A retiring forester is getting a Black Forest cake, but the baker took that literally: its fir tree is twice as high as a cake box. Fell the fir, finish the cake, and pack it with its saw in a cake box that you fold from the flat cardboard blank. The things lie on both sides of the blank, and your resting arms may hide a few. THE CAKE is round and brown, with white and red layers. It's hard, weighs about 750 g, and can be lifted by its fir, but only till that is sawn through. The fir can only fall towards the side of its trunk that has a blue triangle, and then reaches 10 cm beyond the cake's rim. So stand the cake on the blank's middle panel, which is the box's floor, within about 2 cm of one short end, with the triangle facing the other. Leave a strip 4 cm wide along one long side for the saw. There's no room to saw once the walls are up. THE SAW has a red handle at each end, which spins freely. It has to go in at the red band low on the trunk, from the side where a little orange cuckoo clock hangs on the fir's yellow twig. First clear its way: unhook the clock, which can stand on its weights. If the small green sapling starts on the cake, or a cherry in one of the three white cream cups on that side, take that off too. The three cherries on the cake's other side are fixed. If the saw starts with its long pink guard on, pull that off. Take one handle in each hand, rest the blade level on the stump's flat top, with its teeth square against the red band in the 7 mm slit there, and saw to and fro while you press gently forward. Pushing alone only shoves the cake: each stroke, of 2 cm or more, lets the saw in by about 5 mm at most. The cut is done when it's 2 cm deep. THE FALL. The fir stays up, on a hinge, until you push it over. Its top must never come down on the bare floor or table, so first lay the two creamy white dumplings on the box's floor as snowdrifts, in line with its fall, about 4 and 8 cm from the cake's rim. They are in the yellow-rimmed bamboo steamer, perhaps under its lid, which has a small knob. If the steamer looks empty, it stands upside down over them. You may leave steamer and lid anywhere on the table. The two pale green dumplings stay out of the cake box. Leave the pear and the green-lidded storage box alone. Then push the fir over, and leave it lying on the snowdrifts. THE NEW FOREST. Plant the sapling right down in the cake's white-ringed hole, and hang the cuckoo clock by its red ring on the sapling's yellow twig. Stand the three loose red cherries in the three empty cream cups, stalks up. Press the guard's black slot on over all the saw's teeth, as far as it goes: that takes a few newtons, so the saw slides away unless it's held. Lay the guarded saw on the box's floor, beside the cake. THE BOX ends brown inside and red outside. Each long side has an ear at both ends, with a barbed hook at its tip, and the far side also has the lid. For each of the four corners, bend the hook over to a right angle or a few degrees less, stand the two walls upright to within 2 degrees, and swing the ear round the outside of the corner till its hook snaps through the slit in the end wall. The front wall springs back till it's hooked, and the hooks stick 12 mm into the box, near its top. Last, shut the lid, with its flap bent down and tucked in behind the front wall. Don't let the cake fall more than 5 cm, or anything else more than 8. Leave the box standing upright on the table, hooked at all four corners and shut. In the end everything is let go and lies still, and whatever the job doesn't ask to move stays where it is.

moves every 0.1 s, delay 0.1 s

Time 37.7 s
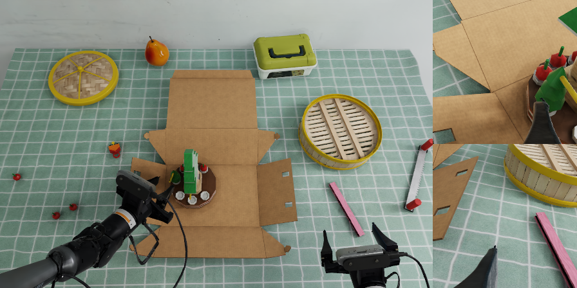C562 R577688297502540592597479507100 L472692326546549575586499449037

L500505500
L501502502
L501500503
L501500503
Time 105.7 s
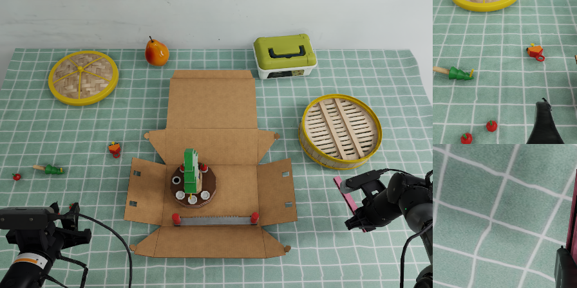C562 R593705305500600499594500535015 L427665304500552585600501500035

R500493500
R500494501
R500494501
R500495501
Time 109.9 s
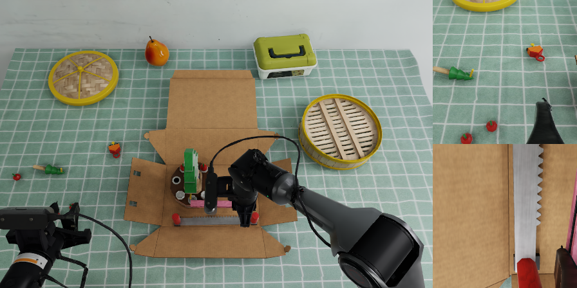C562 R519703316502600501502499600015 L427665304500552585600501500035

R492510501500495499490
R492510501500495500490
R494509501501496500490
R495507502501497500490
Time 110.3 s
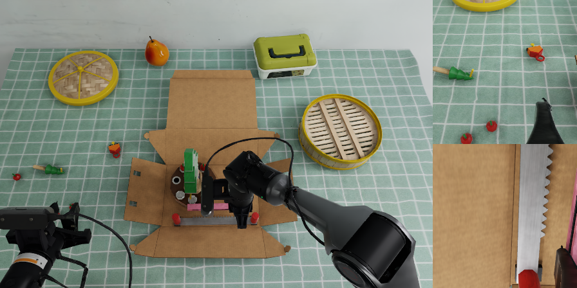C562 R517705315503600501498499600015 L427665304500552585600501500035

R497506502
R498505502
R498504502
R498505502
R499504502
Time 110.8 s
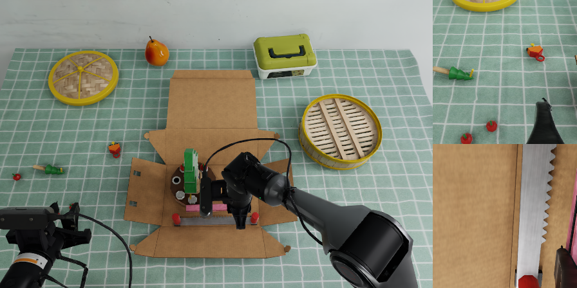C562 R517706315502600501497499600015 L427665304500552585600501500035

R499502501
hold
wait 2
R501506501500499500490
R502511501500498499490
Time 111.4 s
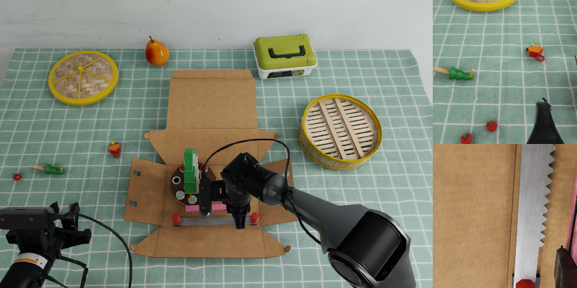C562 R516706316502600502496498600015 L427665304500552585600501500035

R503514501
R504512500
R503510499
R502509499
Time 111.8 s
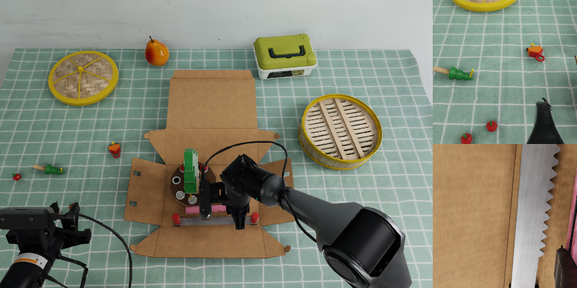C562 R516710316503600502493498600015 L427665304500552585600501500035

R502510499
R503511499
R503511498
R503507498
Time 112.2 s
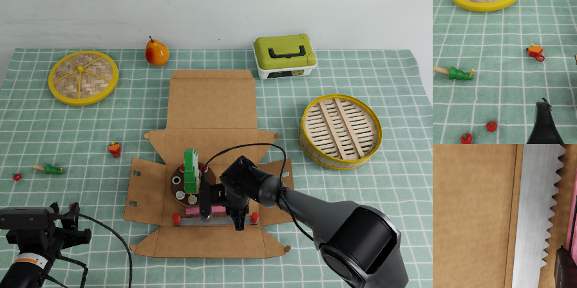C562 R516713316503600502493498600015 L427665304500552585600501500035

R503504498
R503502499
R503502499
R503502498
R502502498
R502501499
R502501499
R501501499
R501501499
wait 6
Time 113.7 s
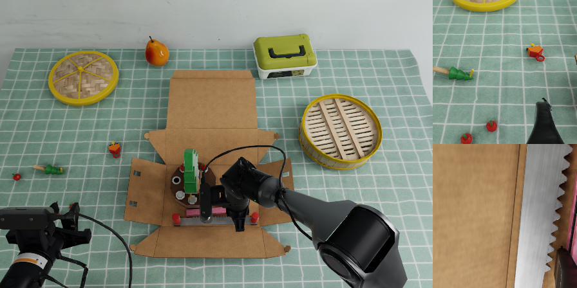C562 R516714316503600502493498600015 L427665304500552585600501500035

R501500499500499500514
R501500499500499500505
hold
hold
hold
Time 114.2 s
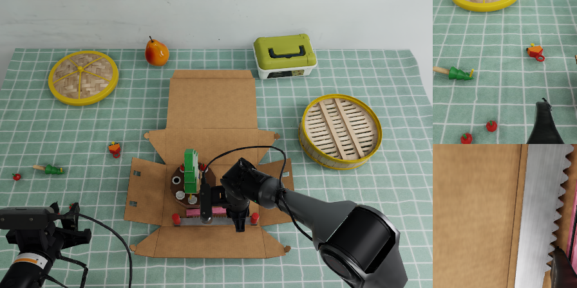C562 R516714316503600502493498600020 L427665304500552585600501500035

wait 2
R500494500
R500488500
R500477500
R499467500
R496466502
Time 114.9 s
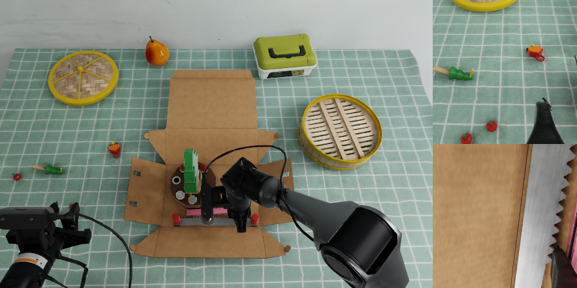C562 R517712315504600501492499600020 L427665304500552585600501500035

R495469502
R495479502
R495486501
R495489502
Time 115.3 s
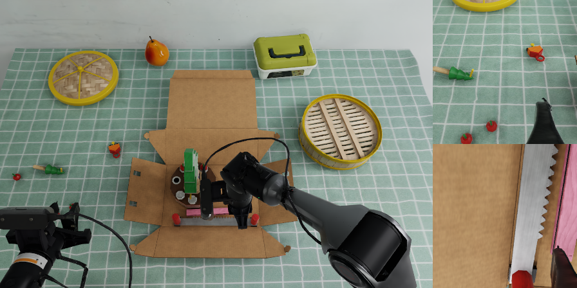C562 R517705315505600501493500600020 L427665304500552585600501500035

R495490502
R495490502
R494490502
R495492502
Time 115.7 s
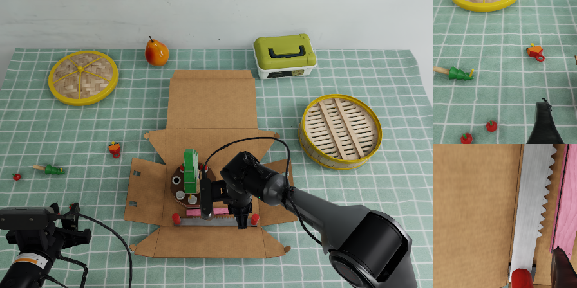C562 R517705316504600501493499600020 L427665304500552585600501500035

R497495501
R499498500
hold
hold
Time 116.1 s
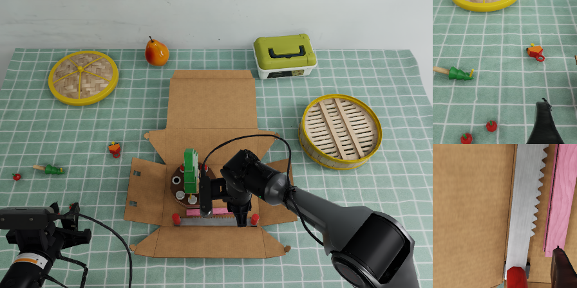C562 R517703316503600502493498600020 L427665304500552585600501500035

hold
R496502496498500507510
R491503491497500514510
R487505490497501517517
R486505494498502517513
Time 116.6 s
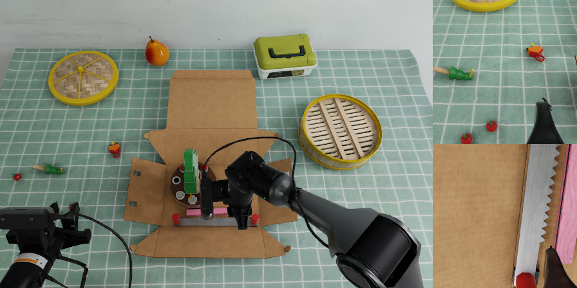C562 R515703314495600500492500600032 L427665304500552585600501500035

R487504497499502514506
R490503499500502512500
R491503500500503511510
R491503501500503512510
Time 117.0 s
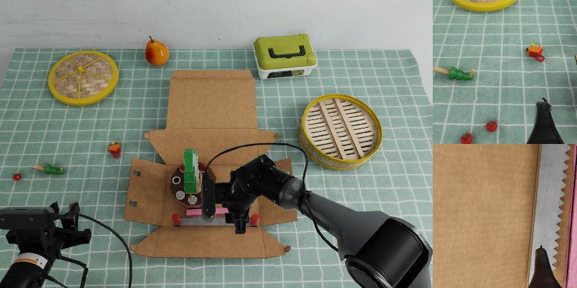C562 R511704312480598498494501600044 L427665304500552585600501500035

R490503501500504512505
R492502502501503509500
R495501502501502506500
R499501503501502503500
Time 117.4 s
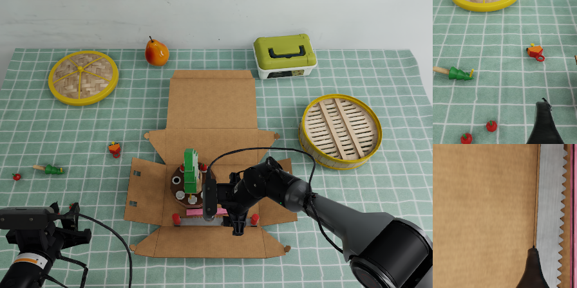C562 R508704311469595498497501600051 L427665304500552585600501500035

R501502503
R501502503
R501502502
R501502502
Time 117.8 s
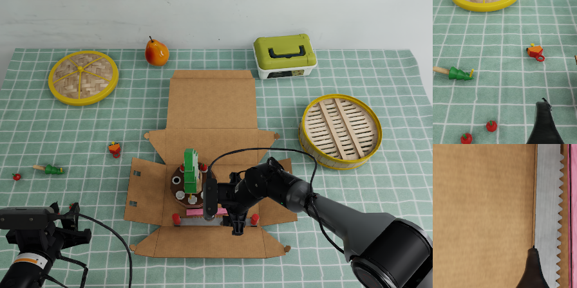C562 R508704311468595499498501600051 L427665304500552585600501500035

hold
hold
hold
hold
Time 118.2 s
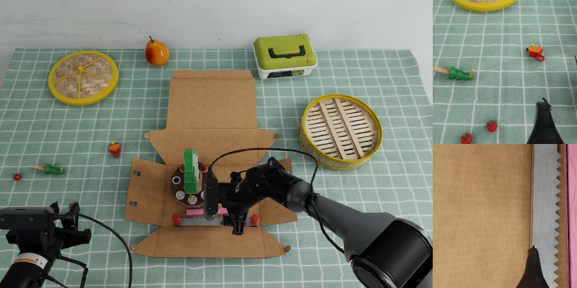C562 R508705312467594499499500600051 L427665304500552585600501500035

hold
R497507499
R495513498
R494516498
R495515497
R495514497
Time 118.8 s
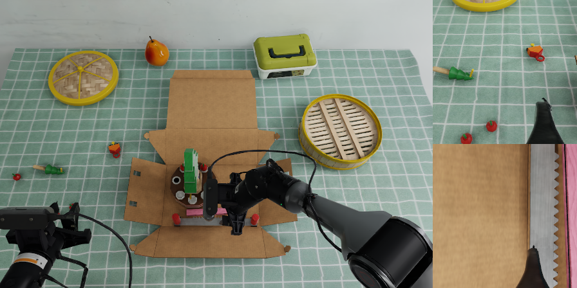C562 R507707312467594501500499600051 L427665304500552585600501500035

R495513497
R496513497499500499500
R496513497
R496513497
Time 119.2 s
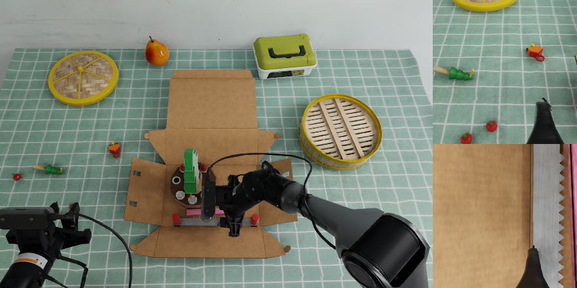C562 R506710312467594501501499600051 L427665304500552585600501500035

R496513497
R497510496
R498507496
R499506496
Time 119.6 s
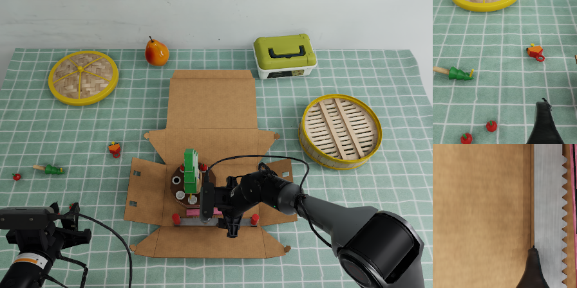C562 R505712312466594501501499600051 L427665304500552585600501500035

R500507496
R500507496
R500506496
R500506497
R501505497
R501505497
R501505497
R501505497
R501504497
R501504497
R501504498
R501504498
R501504497
R501504497
R501504497499500499460
R501504497499500499460
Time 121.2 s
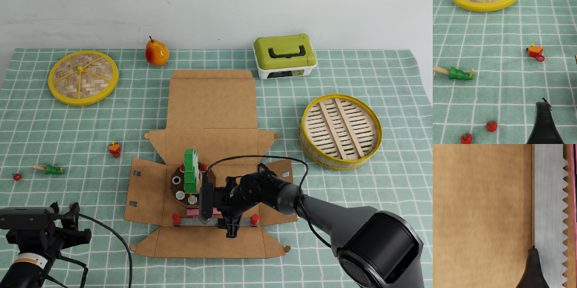C562 R505712312466594501501499600043 L427665304500552585600501500035

R502505501499501499464
R504505501499501498484
R505504500499501498487
R505504500499500498487
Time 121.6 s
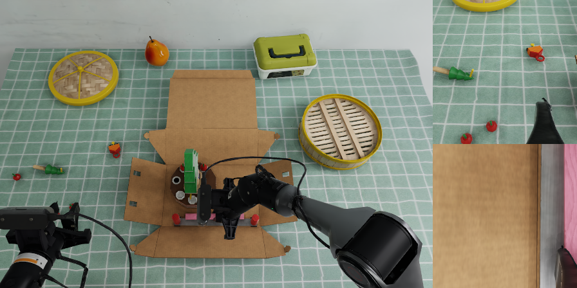C562 R504712311465594501500499600014 L427665304500552585600501500035

R504504499499500498487
R504504500
R504504500
R505504500
R504504500
R504504500
R504504499
R504504500
R505504500
R505504500
R504504500
R504504500
R504504500
R504504500
R504504500
R505504500
R505504500499501498514
R504504500499500498512
R504504499499500498508
R505504498
R505504498
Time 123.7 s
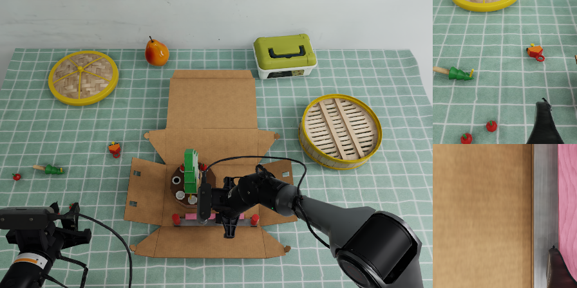C562 R504712312465594502501498600025 L427665304500552585600501500035

R505504498
R507498498
R510492499
R514481498
R517470498
R515467500
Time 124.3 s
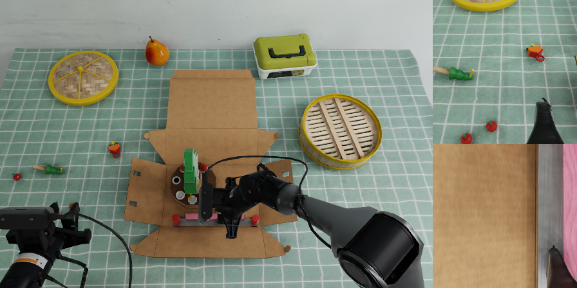C562 R506711311468595499500501600025 L427665304500552585600501500035

R509465503
R503471506503502503500
R500476507503502503500
R498480507504502503500
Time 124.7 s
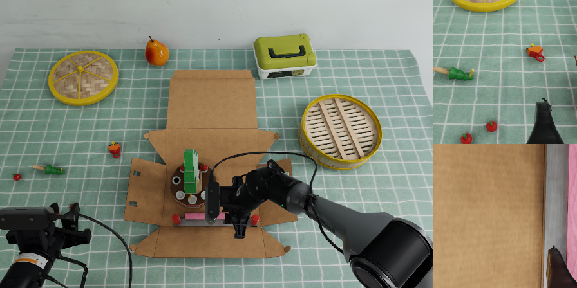C562 R510707310470595497500503600025 L427665304500552585600501500035

R498481507504501503500
R497482508504501504500
R497482507504501504500
R498485506503501503500
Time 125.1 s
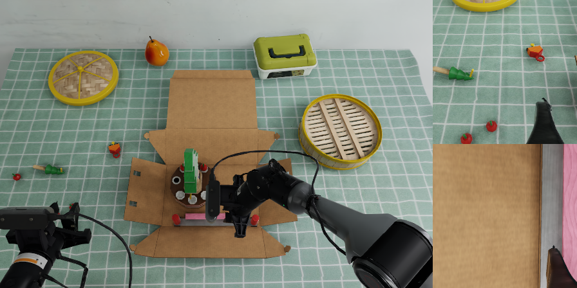C562 R510705311469595498500502600025 L427665304500552585600501500035

R498491503
R499496501
hold
hold
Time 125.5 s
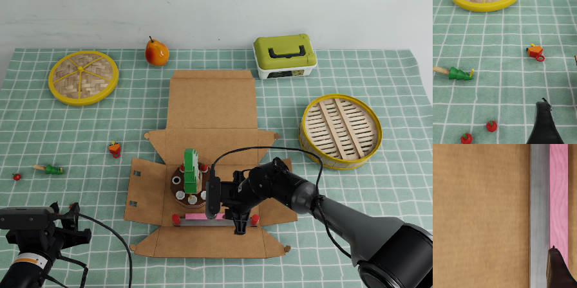C562 R509702312468595500501500600025 L427665304500552585600501500035

hold
R496506497500500500512
R492512494499500501512
R490517493499499501513
R490521494499499500508
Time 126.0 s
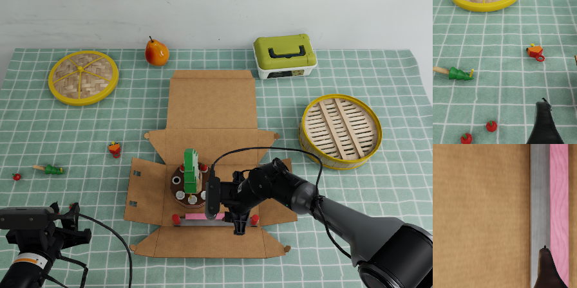C562 R509703311467594500501500600038 L427665304500552585600501500035

R492522495
R494520496
R495516497
R496514497
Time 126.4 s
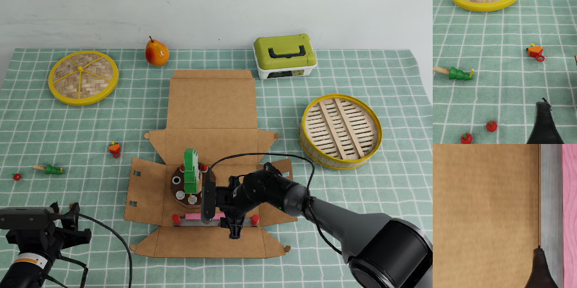C562 R507707310467594500501501600044 L427665304500552585600501500035

R496514498
R496515498
R496516497
R496514497
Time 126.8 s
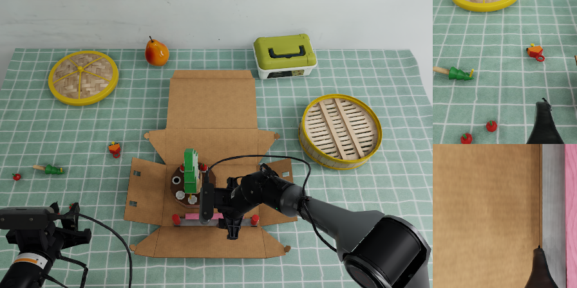C562 R506709310467594500502501600044 L427665304500552585600501500035

R498511497
R499508497
R499507497
R499507497
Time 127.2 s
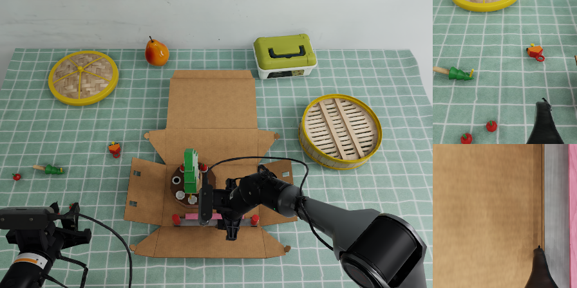C562 R505711310467594500501501600044 L427665304500552585600501500035

R499507497
R500506498
R500504499
R500502499
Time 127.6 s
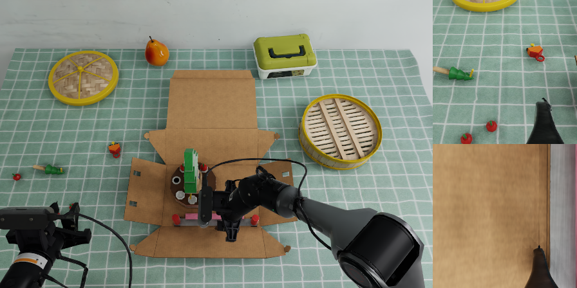C562 R505712310467594500501501600044 L427665304500552585600501500035

hold
hold
R500502499500500500495
R500502499500500500495
